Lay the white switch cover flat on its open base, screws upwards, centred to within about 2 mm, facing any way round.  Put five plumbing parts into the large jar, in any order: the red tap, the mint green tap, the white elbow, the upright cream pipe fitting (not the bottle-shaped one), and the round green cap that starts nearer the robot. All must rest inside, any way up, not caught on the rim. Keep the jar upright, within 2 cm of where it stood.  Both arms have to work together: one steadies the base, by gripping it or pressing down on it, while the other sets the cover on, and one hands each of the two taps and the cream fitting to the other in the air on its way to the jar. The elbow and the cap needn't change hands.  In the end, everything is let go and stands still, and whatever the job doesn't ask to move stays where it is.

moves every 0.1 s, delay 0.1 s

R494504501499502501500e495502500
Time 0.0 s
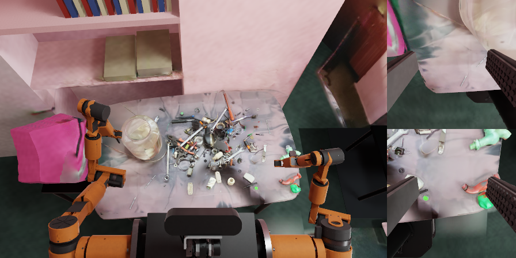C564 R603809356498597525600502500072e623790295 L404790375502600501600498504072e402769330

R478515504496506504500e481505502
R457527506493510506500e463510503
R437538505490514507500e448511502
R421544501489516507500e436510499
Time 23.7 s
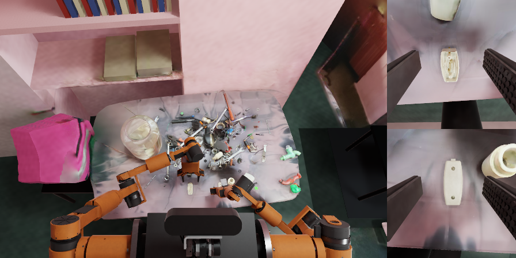C564 R534854340494594534598500518066e605799282 L495853348500597475600500501067e430773326

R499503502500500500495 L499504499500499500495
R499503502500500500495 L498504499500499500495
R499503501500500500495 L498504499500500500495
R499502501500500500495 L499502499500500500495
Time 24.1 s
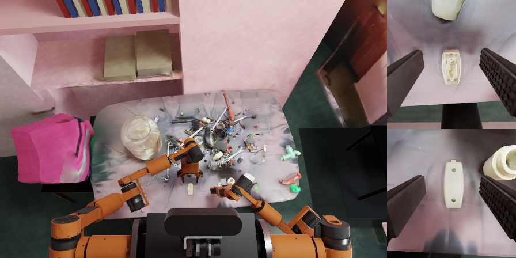C564 R533855341494594534598500518058e605799282 L494855347501597475600500502060e432776322

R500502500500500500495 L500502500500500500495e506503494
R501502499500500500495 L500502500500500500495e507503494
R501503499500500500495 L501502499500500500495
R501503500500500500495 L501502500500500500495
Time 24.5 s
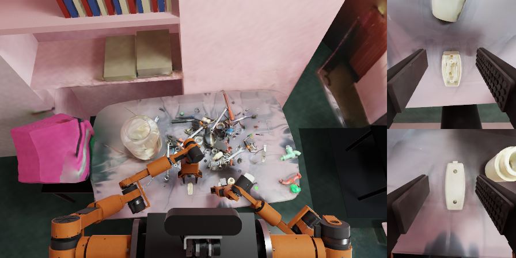C564 R533856342494594535598500518051e605799282 L494856347501597475600500502054e433777321

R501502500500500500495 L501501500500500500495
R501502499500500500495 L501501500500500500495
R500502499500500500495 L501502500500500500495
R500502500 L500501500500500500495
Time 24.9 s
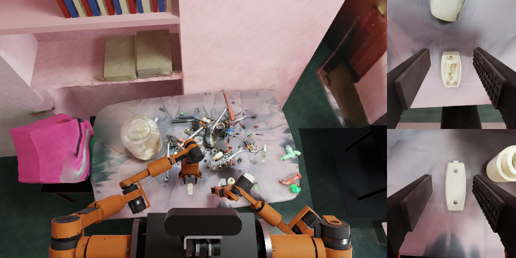C564 R533856341494594535598500518046e605800281 L495856347501597475600500503048e433777321

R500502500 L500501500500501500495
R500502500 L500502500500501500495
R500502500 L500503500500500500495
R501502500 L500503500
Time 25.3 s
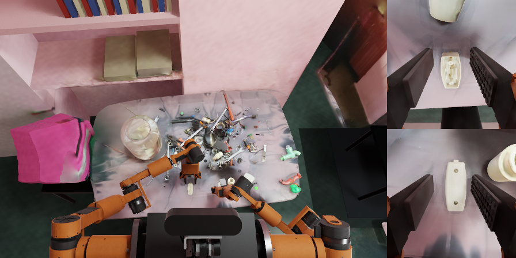C564 R533857341494594535598500518043e605800281 L495857347501597475600500502042e433777321

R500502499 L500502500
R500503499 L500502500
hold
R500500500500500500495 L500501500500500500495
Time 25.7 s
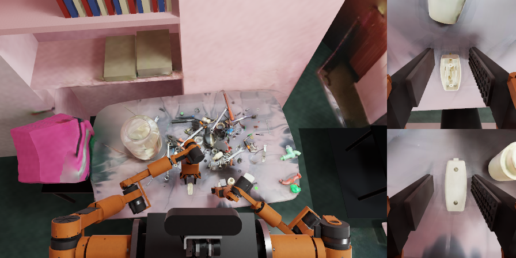C564 R533858341494594535598500518043e606800281 L495858347501597475600500502040e433777320

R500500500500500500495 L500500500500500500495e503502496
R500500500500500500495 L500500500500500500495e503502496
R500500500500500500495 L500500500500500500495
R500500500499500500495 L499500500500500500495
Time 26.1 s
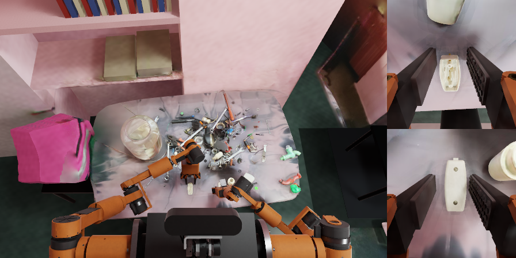C564 R533858341494594535598500518037e606800281 L495858347501597475600500502033e434778320

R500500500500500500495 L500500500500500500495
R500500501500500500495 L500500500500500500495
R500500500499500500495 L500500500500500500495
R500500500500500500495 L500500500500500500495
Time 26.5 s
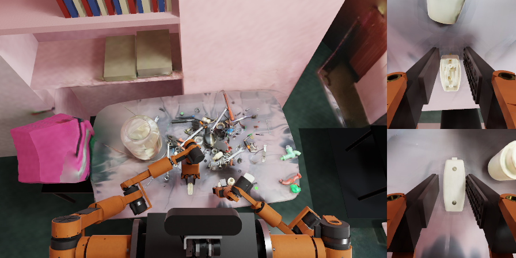C564 R533858341494594534598500518029e606800281 L495858347501597475600500502026e434778320

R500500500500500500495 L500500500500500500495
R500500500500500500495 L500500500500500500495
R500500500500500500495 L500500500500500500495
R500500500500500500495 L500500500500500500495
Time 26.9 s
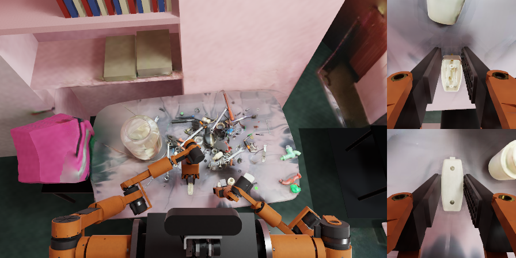C564 R533858341494594534598500518025e606800281 L495858347501597475600500502023e434778320

R500500500500500500495 L500500500500500500495
R500500500500500500508 L500500500500500500508
hold
hold
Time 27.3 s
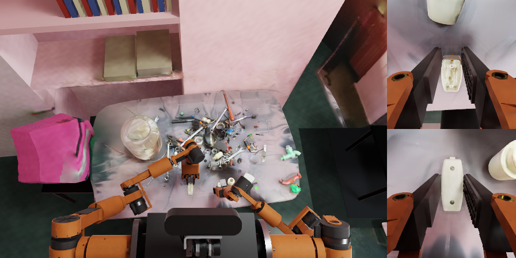C564 R533858341494594534598500518025e606800281 L495858347501597475600500502023e434778320

hold
R499499500500500500504 L499494501500500500540
R499498500 L497489502501500500540
R499497500 L496487503502500500538
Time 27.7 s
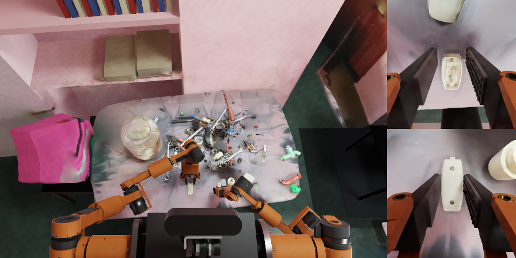C564 R533858341494594534598500518025e606800281 L494856347501597475600500502052e433778320

R499497500 L496487503502500500520
R500497501 L497487503502500500509
R499497501 L497487502
R499497500 L497487502
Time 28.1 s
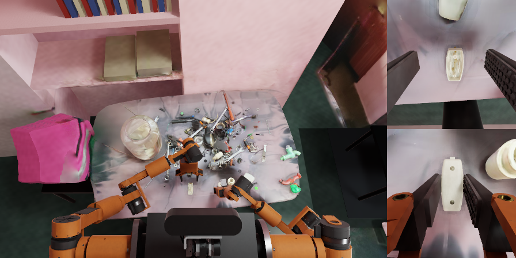C564 R534858341495594534599499517025e605800281 L493850348501597478600500502070e432778320

R499498500 L498492502501500500500
R499499500 L498492501
R500498500 L497488501502500500500
R500497500 L498487502
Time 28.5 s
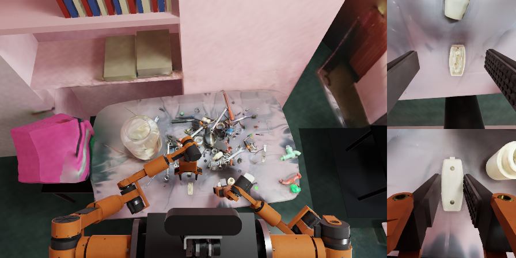C564 R534857341495594534599499517025e605800281 L492846349501598479600500502070e431778321

R500498500 L497487502
R500498500 L497486502501500500500
R500498500 L498487502502500500500
R500498501 L498487502
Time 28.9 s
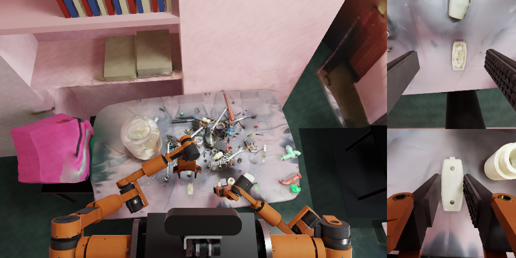C564 R534856341495594534599499517025e605800282 L491841349501598481600500502070e430777321

R500497501 L497487502502500500500
R500496500 L496487502
R500496500 L496488502
R500496500 L496487503502500500500
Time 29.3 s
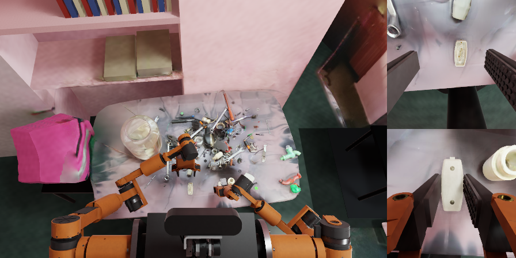C564 R534855341495594534599499517025e605799282 L489835350501599483600500501070e429777323

R500496500 L496487503
R499496500 L496487503
R499496500 L496487503501499500500
R500496500 L496487503502500500500
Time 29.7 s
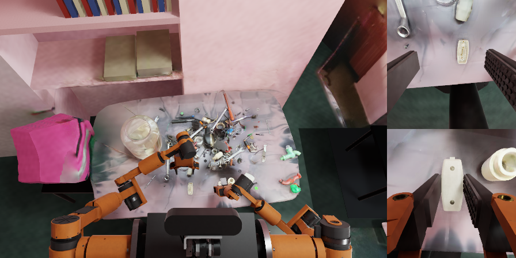C564 R534853341495594534599499517025e604799283 L488829351501599485600500502070e428775324

R500496500 L496487503
R500496501 L496487503502500500500
R500496500 L496487503
R500496500 L496487502501500500500
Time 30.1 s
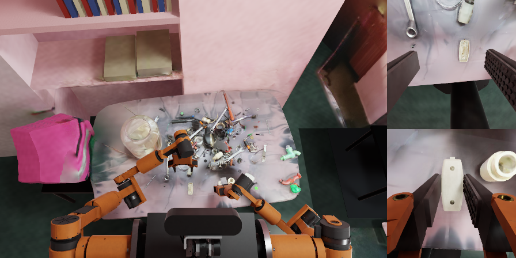C564 R534851341495594534599499517025e604799283 L486823353500599488600500501070e428774325

R500496500 L496487503502500500500
R500496500 L496488503
R497496499 L496488503501500500500
R494496498 L496487503502500500500
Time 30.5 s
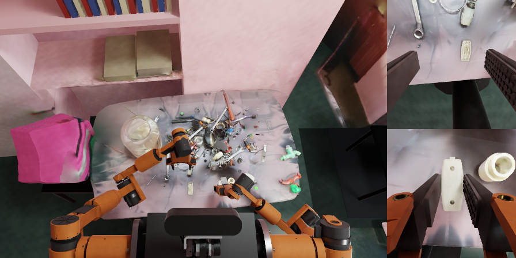C564 R533850341495594534599499517025e603799284 L484818354500599490600500501070e427773327

R494496498500501500500 L495487503
R494496498 L495488503501500500500e494492509
R494496498 L495488504502499500500e494492509
R494496498500501500500 L495487504
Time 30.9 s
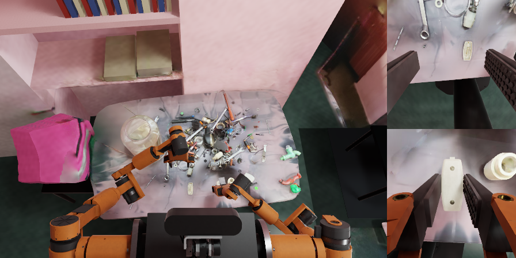C564 R531848340495594534599500516025e601799284 L482813355501600492600500502070e426771329

R494496498 L495488503501500500500
R494496498501501500500 L496488503502500500500
R494496498 L496487503
R494496498500501500500 L495487503501500500500
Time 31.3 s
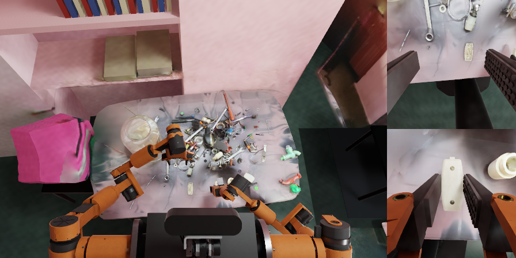C564 R528846339495594535599499515025e597799284 L480807356500600494600500501070e425769331

R494496498 L495487503502500500500
R494496498 L495488504e495491508
R494496498500501500500 L495488504501500500500e494490509
R494497498 L495487503502500500500
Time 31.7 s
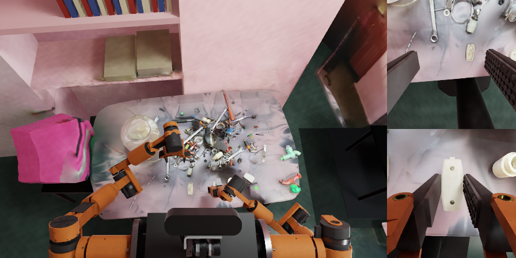C564 R526845338496594534599500514025e595799285 L478802358500600496600500502070e424766333

R495497499 L495487503
R496498499500501500500 L495488504501500500500
R497498499 L495488504502500500500
R497498499 L494488503
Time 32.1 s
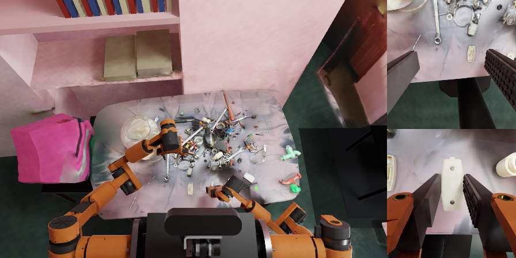C564 R524843338496594535599500513025e592799285 L475796359500600499600500501070e423763336

R497498499 L494488504501500500500e494490509
R497498499500501500500 L495487504502500501500e493488509
R497498499 L495487504
R496497499 L495488504502501500500
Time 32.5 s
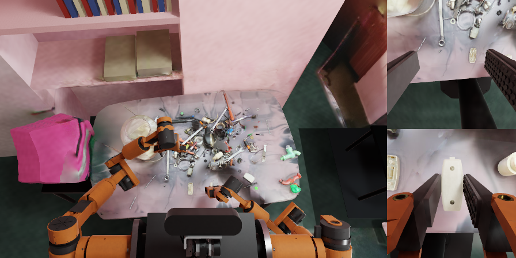C564 R522843337496594535599500512025e590799285 L473791361499600501600501501070e421760339

R497497499 L495488503
R497498499 L495488503
R497498499500501500500 L495487504502500500500e492489508
R497498499 L495487504e490487509
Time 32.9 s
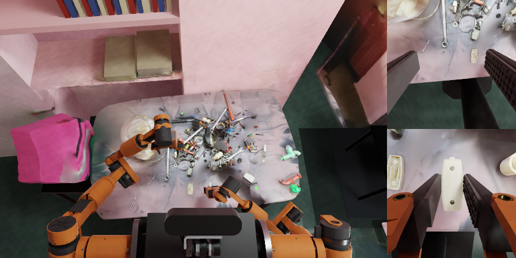C564 R521842337496594535599500511025e589799285 L471785362500600503600500501070e420756341

R497498499 L494488504
R497498499 L495488503502500499500
R497498499 L495488503
R497498499500501500500 L494488504
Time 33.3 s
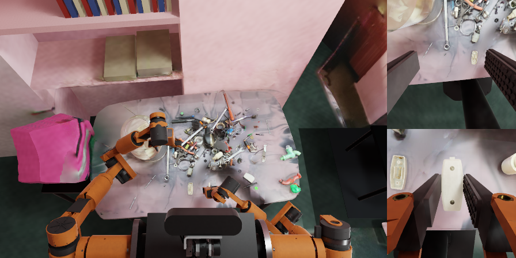C564 R520841336496594535599500511025e587799285 L469780364501600506600499500070e417752344

R497498499 L494488504502500500500e490485508
R497498499 L494488504e488484509
R497498499 L494488505
R497498499 L494488505502500500500
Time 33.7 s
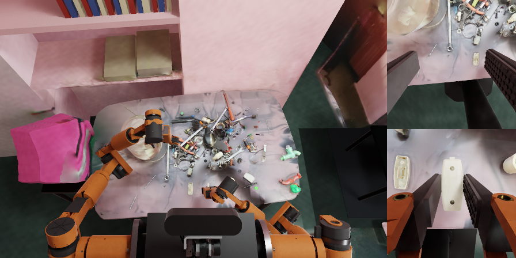C564 R519840336497594535599500510025e585798285 L466775365501600507600499500070e414748346

R497498499500501500500 L494488504
R497498499 L494488503
R496498499 L494488504502500500500e490485507
R496498499 L494488504e488484507
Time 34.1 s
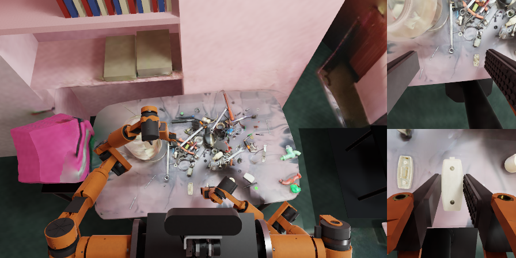C564 R517839335497594535600500509025e584798285 L463770367500600510600499501070e413744348

R497498498 L493488504502500501500
R497498499500501500500 L493489504
R497498499 L493488504
R497497499 L494488504501500500500
